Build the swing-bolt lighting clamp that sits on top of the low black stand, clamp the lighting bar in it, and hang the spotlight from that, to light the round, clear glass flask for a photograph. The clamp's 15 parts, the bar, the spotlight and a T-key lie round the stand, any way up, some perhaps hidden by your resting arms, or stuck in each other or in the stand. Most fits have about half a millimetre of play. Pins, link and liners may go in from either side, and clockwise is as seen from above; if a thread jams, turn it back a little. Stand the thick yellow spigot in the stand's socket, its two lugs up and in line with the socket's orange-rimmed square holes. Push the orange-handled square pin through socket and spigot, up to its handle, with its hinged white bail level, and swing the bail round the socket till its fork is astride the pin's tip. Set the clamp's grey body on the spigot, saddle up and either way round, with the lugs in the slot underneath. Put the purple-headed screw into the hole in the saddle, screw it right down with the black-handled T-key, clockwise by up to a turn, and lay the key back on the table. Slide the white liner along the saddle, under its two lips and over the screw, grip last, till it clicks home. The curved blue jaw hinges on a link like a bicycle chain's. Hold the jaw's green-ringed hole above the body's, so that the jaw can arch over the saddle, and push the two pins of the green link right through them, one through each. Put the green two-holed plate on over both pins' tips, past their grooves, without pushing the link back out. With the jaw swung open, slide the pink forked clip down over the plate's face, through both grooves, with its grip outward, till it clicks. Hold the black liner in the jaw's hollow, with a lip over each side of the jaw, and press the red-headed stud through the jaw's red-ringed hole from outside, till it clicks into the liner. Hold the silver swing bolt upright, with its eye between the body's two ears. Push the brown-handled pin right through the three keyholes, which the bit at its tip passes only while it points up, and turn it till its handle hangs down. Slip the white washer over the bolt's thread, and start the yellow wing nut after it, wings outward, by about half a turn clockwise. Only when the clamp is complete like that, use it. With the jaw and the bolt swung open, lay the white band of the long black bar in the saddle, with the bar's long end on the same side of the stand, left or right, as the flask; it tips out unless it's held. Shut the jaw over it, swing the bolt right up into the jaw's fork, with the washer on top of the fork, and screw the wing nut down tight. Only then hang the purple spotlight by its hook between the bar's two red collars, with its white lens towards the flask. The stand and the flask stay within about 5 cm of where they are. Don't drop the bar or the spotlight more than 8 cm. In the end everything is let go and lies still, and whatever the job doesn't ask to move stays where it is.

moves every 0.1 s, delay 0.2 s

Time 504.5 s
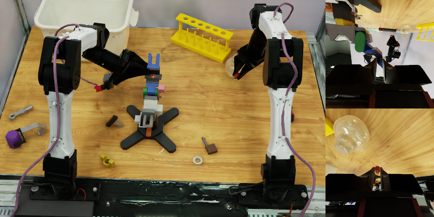C550 R565781525479598502565516426014 L493757509585551488510508599016

R458471503513490519490 L500491497522499499490
R456471503514490520490 L500491497523499499490
R462474502513491518490 L501493498520500499490
R457472501514490519490 L501492497521500499490
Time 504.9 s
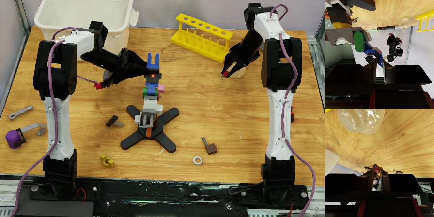C550 R554778524463593506566530431014 L492755507586551497509489599016

R454469502515490521490 L501493496523500499490
R460471503514491519490 L500493496520500499490
R457470502515491520490 L500493494522499499490
R455469503515490522490 L501494494523499499490
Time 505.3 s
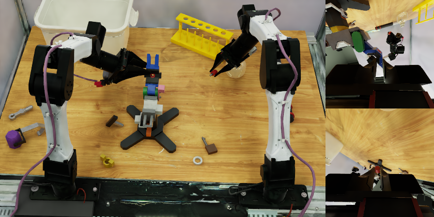C550 R543774523449586508565544438014 L492753505587549505509474596016

R461471502514492520490 L501494495521500499490
R457469503514491522490 L501494494522500499490
R454467502515491523490 L501495494522500499490
R461468503514493520490 L500496494521500499490
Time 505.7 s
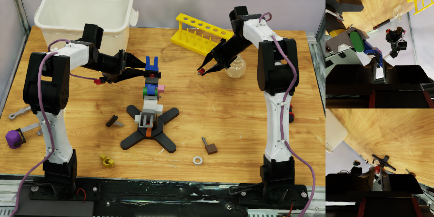C550 R533772522436576510561558446014 L492751502588546513508459591016

R457467501514492522490 L501497497516500500490
R454464501515491524490 L502499500511500500490
R461466501514492521490 L502500501508500500490
R457466500515491523490 L501499501507500500490
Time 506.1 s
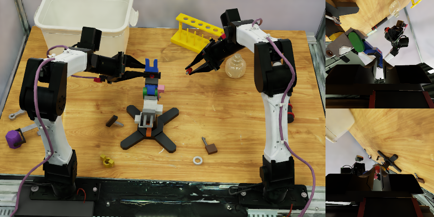C550 R523770521426566510555569453014 L492750501588544518508450586016

R455465500515491525490 L501499501507500500490
R464467501514493521490 L501499501506500500490
R463467500514492522490 L500499501505500501490
R465467500514492521490 L500500502504500501490
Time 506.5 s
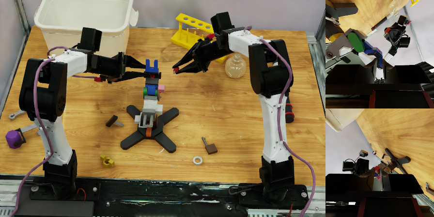C550 R511767520415552509545580461014 L492750501588543519508447585016

R470472500513492519490 L500500502
R471477497512492518490 L499500502
R475483497510493516490 L499500502
R478490497508494514490 L499500502
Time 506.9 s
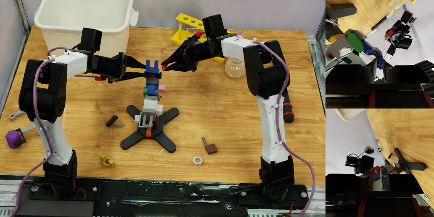C550 R502762520408539509535589470014 L492750501588543519508445583016

R483493498507495511490 L499500502
R489494496506496508490 L499501502
R493493493505496506490
R495493491505497505490
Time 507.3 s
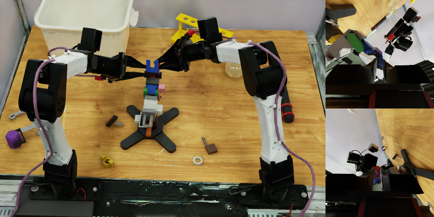C550 R497760519405531507528592474014 L492750501588543520508444583016

R495491489505497504490
R495489488505497504490
R496484489506497504490
R497480493507498505490
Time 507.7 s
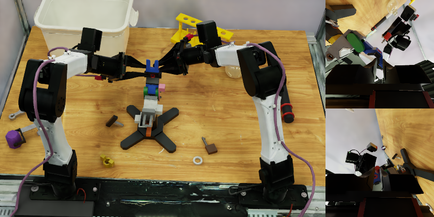C550 R497764517405531506528592471014 L492750501588543520508444583016

R497478496508498505490
R497476497509498505490
R497476498509498505490
R497477497509498504490
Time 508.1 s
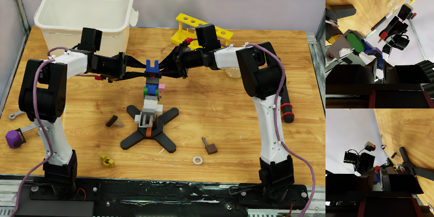C550 R497764515405530506528592471014 L492750501588543520508444583016

R498479497508498504490
R498486498505498503490
R500495499502498502490
R500503499
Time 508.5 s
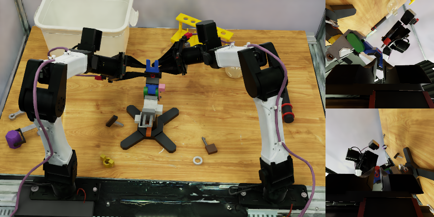C550 R496758515404526507524594478014 L492750501588543520508444583016

R500506500
R500506501
R500506501
R500506501
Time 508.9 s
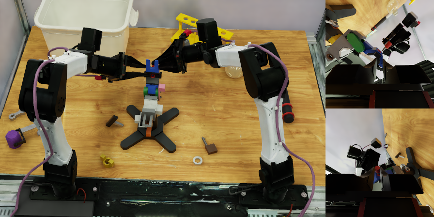C550 R496757515403525506524595479014 L492750501588543520508444583016

R500506501
R500506501
R500506501
R500506501
R500505501
R500504501
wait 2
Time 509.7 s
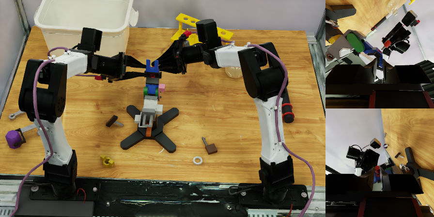C550 R496758515404526505524594478014 L492750501588543520508444583016

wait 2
R500499499
R500499497
R499499495501499500490
R499499494
R499499494
R499499494
R499498495
R500498496
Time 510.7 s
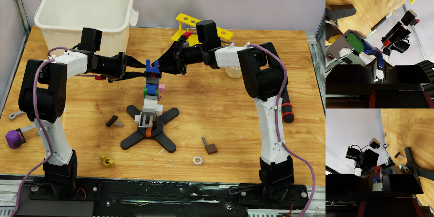C550 R496759514404526505524594477014 L492750501588543520508444583016

R500497496
R500496497
R500494499
R500493500
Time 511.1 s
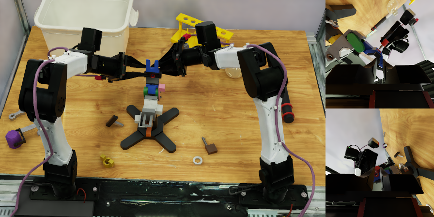C550 R496760513404527504525594476014 L492750501588543520508444583016

R500492500
R500492500
R500493500
R500495501
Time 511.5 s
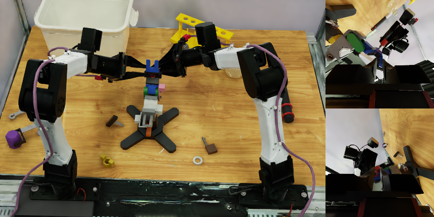C550 R496760513404527504525594477014 L492750501588543520508444583016

hold
hold
hold
hold
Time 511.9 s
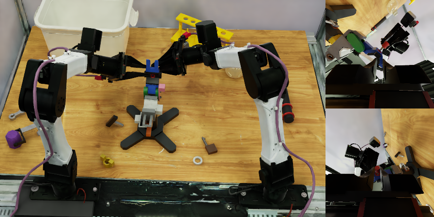C550 R496758513404526505524595479014 L492750501588543520508444583016

R500500501499500500490
R500500501
R500500500
R499500498
R499500497
R499499496
R499499495
R500499494
R500499493
R500498494
R500499496
R500500497
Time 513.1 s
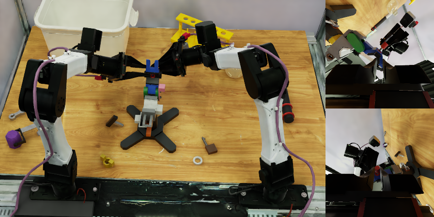C550 R495758512403526504524595479014 L492750501588543520508444583016

R500500497
R500500497
R500500498
hold
hold
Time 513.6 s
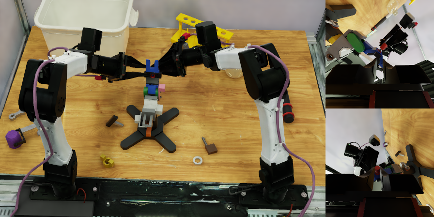C550 R495758511403526504524595479014 L492750501588543520508444583016

hold
hold
hold
hold
